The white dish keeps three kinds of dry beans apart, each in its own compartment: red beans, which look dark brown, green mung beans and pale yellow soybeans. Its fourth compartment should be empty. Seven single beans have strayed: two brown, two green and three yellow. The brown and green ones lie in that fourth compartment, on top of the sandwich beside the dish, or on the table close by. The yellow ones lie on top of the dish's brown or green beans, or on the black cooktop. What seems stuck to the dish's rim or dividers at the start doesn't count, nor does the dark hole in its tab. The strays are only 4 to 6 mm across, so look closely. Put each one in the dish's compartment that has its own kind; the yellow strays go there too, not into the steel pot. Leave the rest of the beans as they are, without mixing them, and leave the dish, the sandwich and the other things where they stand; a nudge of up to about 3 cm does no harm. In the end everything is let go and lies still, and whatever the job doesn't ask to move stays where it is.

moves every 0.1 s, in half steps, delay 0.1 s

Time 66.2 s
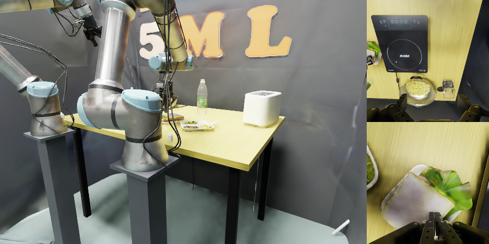C514 R474567562500600500405500533004 L379475588528587540415503553088

R516440477
R518448476
R516456477
R512472481
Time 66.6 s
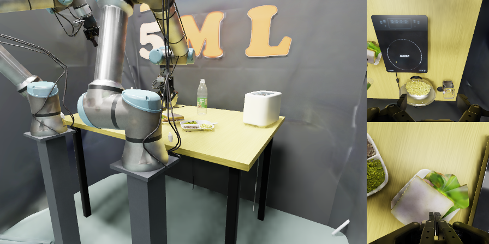C514 R476560560500600500405500533004 L379475588528587540415503553088

R508482486
R505492493
R502496496
hold
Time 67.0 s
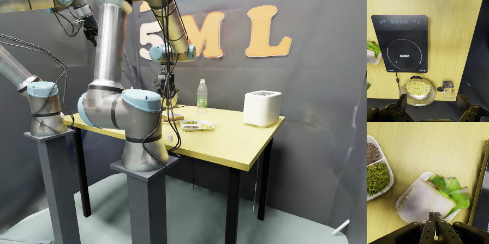C514 R477557558500600500405500533004 L379475588528587540415503553088

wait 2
R515506486
R551520456
R597538409
R639556357
R662572306
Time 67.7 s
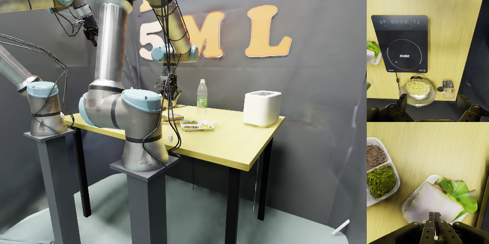C514 R483559553500600500405500533004 L379475588528587540415503553088

R629560337
R621566314
R599568308
R582566311
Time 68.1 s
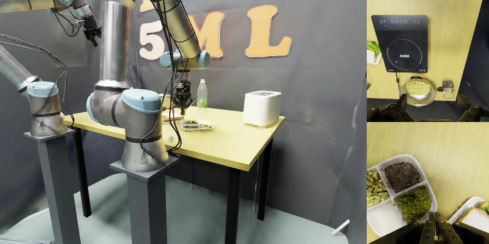C514 R500567532500600500405500533004 L379475588528587540415503553088

R560556340
R537538388
R519522433
R509512464
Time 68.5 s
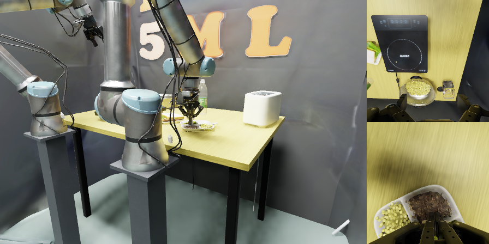C514 R508574513500600500405500533004 L379475588528587540415503553088

R504506484
R503502494
hold
hold
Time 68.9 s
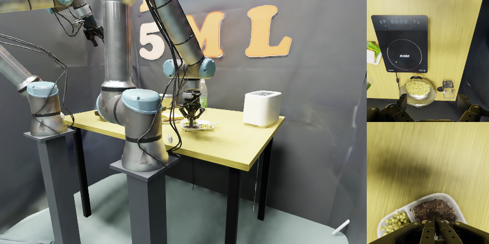C514 R509575509500600500405500533004 L379475588528587540415503553088

hold
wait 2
R498500501500500500514
R498500501500500500511
R498498501500500500511
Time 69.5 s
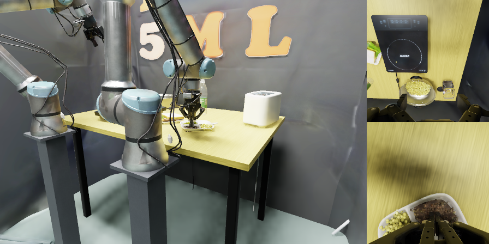C514 R509575509500600500405500533004 L379475588528587540415503553088

R500498500500500500511
R499486503
R498476504
R495472507
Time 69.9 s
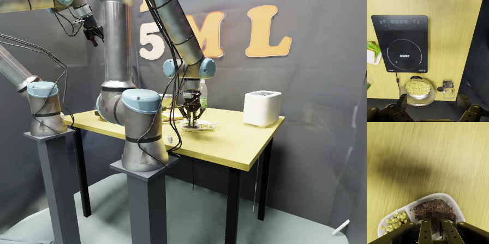C514 R509574509500600500405500533015 L379475588528587540415503553088

R492470509
R493478508
R494486506
R498492504
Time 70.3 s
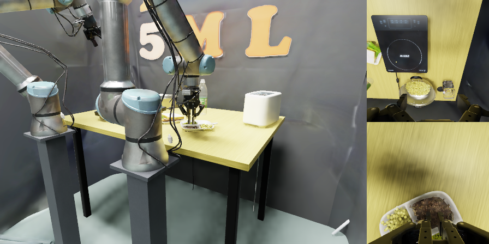C514 R508571510500600500405500533015 L379475588528587540415503553088

R499496503
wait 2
R499498510
R497492534
R490484575
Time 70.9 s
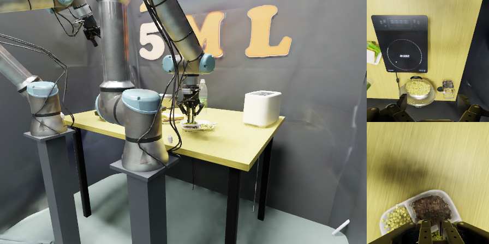C514 R508570511500600500405500533015 L379475588528587540415503553088

R476476622
R457468673
R429464715
R395462749
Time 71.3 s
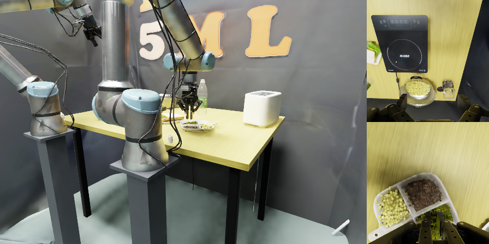C514 R506567524500600500405500533015 L379475588528587540415503553088

R406472700
R375476711
R343482714
R366488668
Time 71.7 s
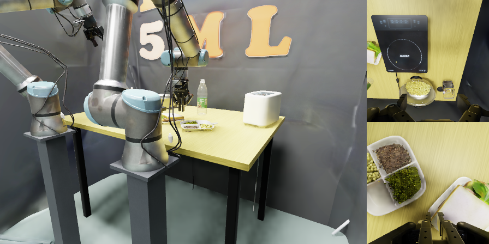C514 R494563551500600500405500533015 L379475588528587540415503553088

R333490678
R308494672
R342498634
R323502629
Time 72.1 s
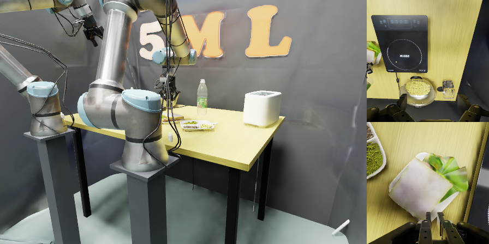C514 R475561573500600500405500533015 L379475588528587540415503553088

R323504613
R328506598
R357506576
R399506549
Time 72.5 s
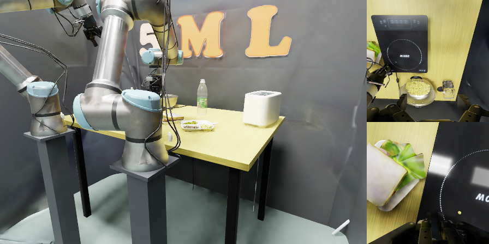C514 R455561587500600500405500533015 L379475588528587540415503553088

R440506528
R469506514
R485506506
R495504503
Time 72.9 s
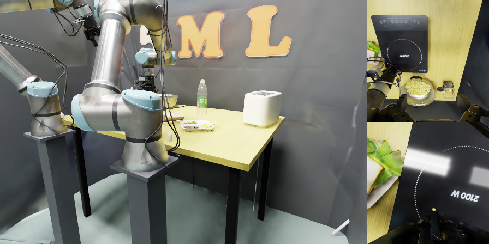C514 R445561592500600500405500533015 L379475588528587540415503553088

hold
R505502497
R505500497
R505500497
R505500497
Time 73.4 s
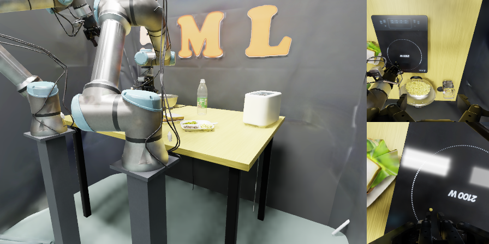C514 R444562592500600500405500533015 L379475588528587540415503553088

R504498500
R503496501
R501496502
hold
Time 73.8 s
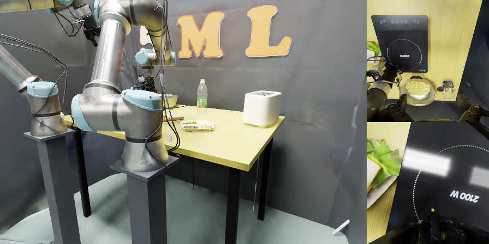C514 R445562592500600500405500533015 L379475588528587540415503553088

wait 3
R498504497
R497506495
R498508492
R497512490
R498512492
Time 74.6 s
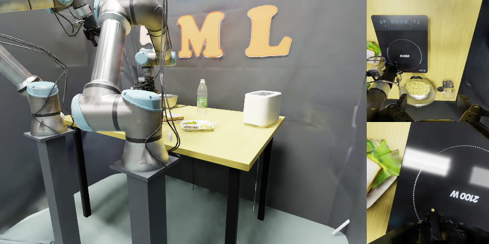C514 R445562592500600500405500532015 L379475588528587540415503553088

R498512492
R498510492
R498510492
R498510492
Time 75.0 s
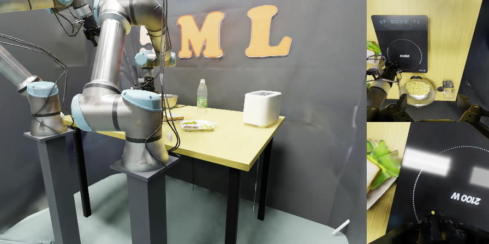C514 R444563591500600500405500532015 L379475588528587540415503553088

R499508494
R499508494
R500508496
R500508496
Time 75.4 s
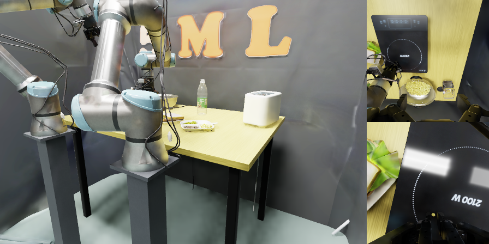C514 R444564590500600500405500532015 L379475588528587540415503553088

R500508496
R500510496
R498510497
R498510497
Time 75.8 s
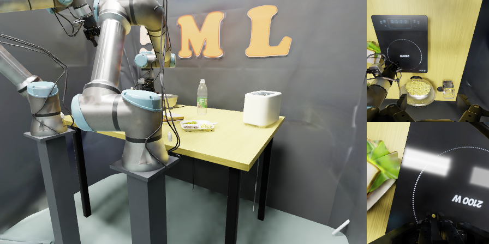C514 R444565590500600500405500532015 L379475588528587540415503553088

R499512498
R499510498
R499510498
R501508497
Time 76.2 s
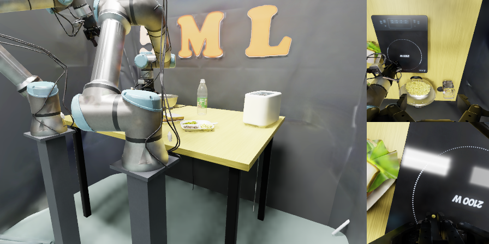C514 R444565590500600500405500532015 L379475588528587540415503553088

R500508496
R500506496
R501506497
R499504498
hold
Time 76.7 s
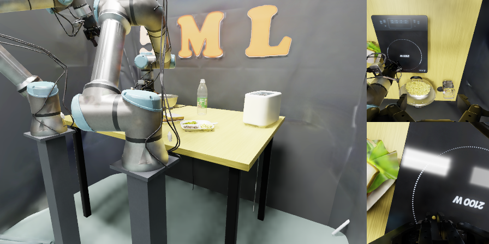C514 R444566590500600500405500532015 L379475588528587540415503553088

hold
R500502500500500500485
R500502500500500500485
R500502500500500500485
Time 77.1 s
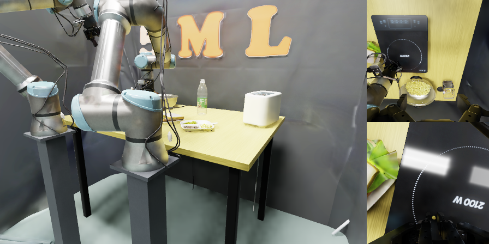C514 R444566590500600500405500533015 L379475588528587540415503553088

hold
R500500500500500500495
R500500500500500500495
R500498500500500500495
R500496500
R500494500
R499492498
R499490498
R499488498
R500488500
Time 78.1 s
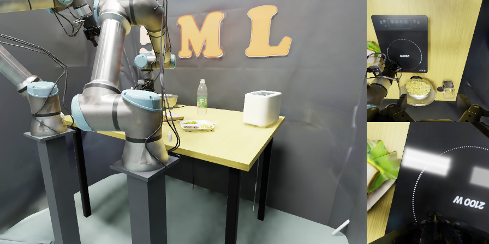C514 R444566590500600500405500533005 L379475588528587540415503553088

R501488502
R501490502
R499490503
R499492503
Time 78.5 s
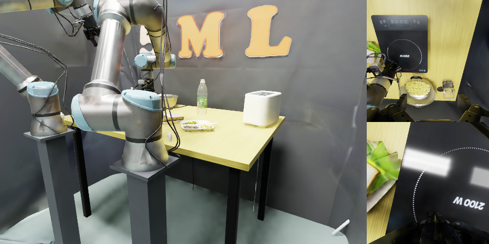C514 R444566589500600500405500533005 L379475588528587540415503553088

R499494503
hold
hold
R502488499
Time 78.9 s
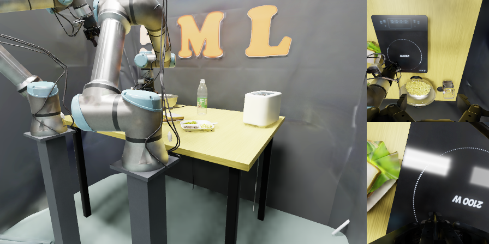C514 R444565590500600500405500533005 L379475588528587540415503553088

R504478495
R507472492
R510472489
R511480491
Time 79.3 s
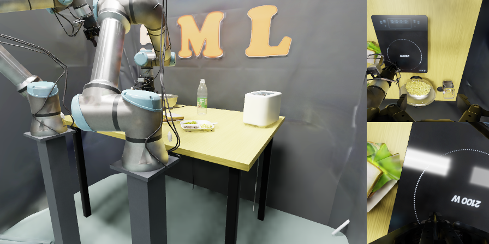C514 R444563590500600500405500533005 L379475588528587540415503553088

R508488493
R506496494
R502500496
R502502496
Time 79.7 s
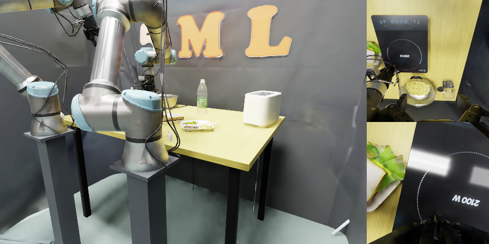C514 R445560589500600501405500533005 L379475588528587540415503553088

hold
hold
R518504494
R567506480
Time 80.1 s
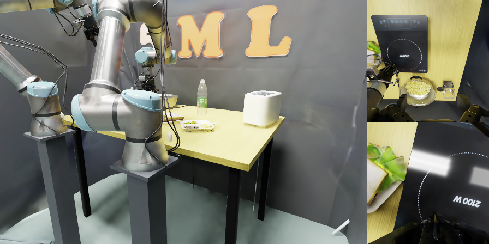C514 R446560588500600500405500533005 L379475588528587540415503553088

R637510453
R714516415
R689514423
R734518382
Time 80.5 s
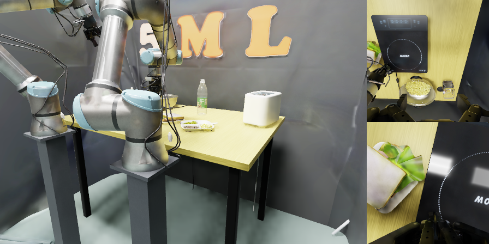C514 R456561585500600500405500533005 L379475588528587540415503553088

R764526337
R714522359
R734528313
R666522355
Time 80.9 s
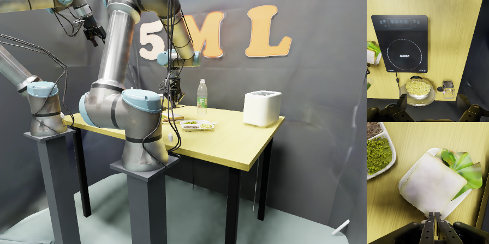C514 R488564568500600500405500533005 L379475588528587540415503553088

R677530311
R675536276
R637530314
R627534292
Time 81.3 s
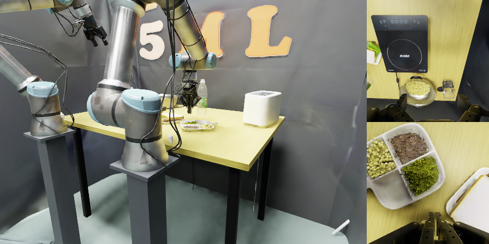C514 R510567546500600500405500533005 L379475588528587540415503553088

R601534295
R581534305
R560528340
R536520391
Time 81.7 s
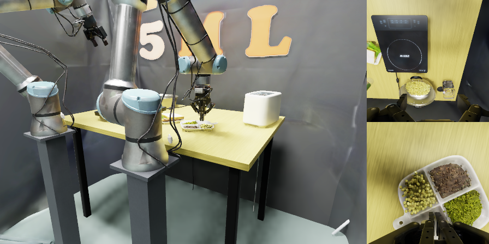C514 R524571521500600500405500533005 L379475588528587540415503553088

R520512435
R509506467
R505502485
R502500496
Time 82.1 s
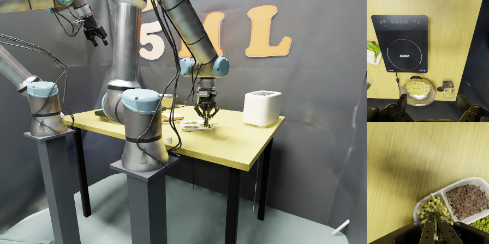C514 R527573511500600500405500533005 L379475588528587540415503553088

hold
R500500507
R500500507
R500500507
R499500505
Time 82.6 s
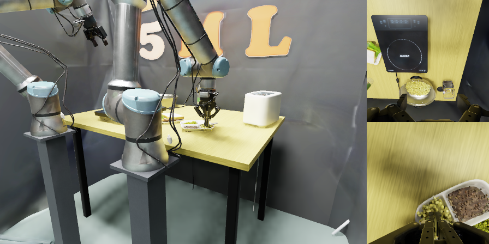C514 R528573510500600500405500533005 L379475588528587540415503553088

hold
hold
hold
hold
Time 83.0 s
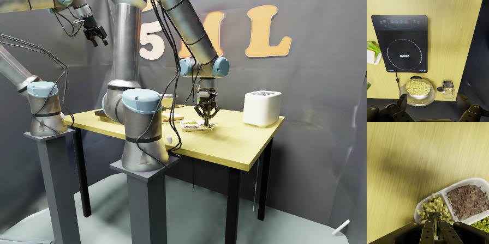C514 R527573511500600501405500533005 L379475588528587540415503553088

hold
R501500497498500501514
R501498497498500501513
R502498499498500501513
R502496499500500500513
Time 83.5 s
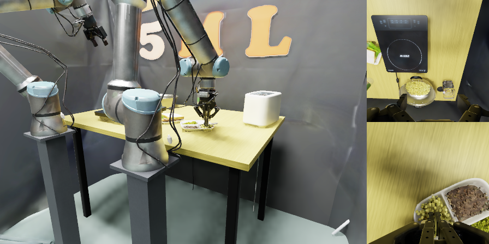C514 R527573510500600500405500533005 L379475588528587540415503553088

R502482499500500500506
R500468500
R499434498
R498404497
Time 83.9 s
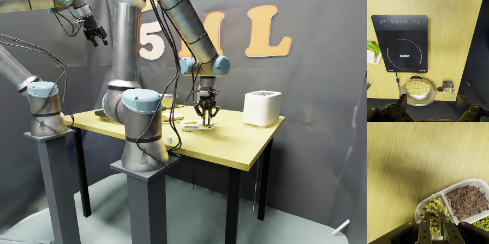C514 R527572510499600500405499533018 L379475588528587540415503553088

R494390494
R493384492
R493396492
R493410492
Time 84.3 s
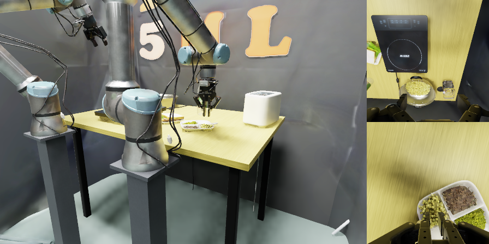C514 R527560510499600500405499533018 L379475588528587540415503553088

R496428493
R496444493
R497462495
R498476497
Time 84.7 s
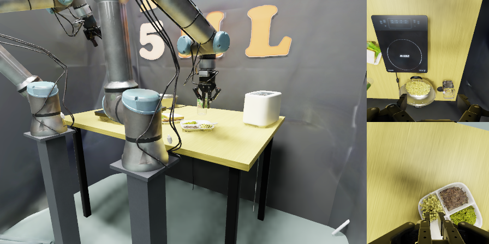C514 R526551509499600500405499533018 L379475588528587540415503553088

R499486498
R500492500
hold
hold
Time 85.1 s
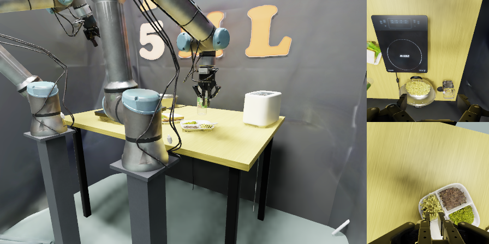C514 R526548508499600500405500533018 L379475588528587540415503553088

hold
hold
hold
hold
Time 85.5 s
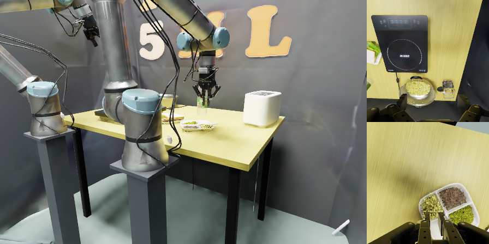C514 R526548508500600500405500533018 L379475588528587540415503553088

hold
hold
hold
hold
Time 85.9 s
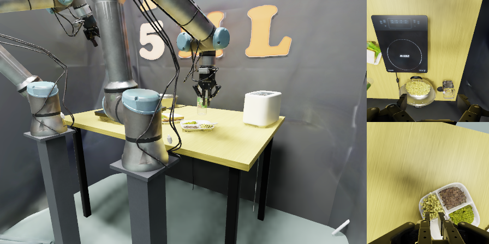C514 R526548508500600500405500533018 L379475588528587540415503553088

hold
hold
hold
hold
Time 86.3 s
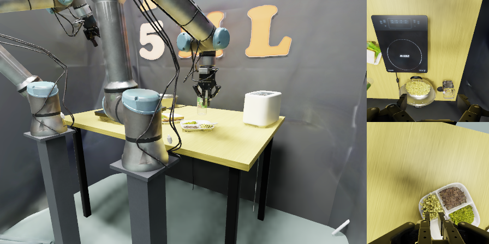C514 R526548508500600500405500533018 L379475588528587540415503553088

done
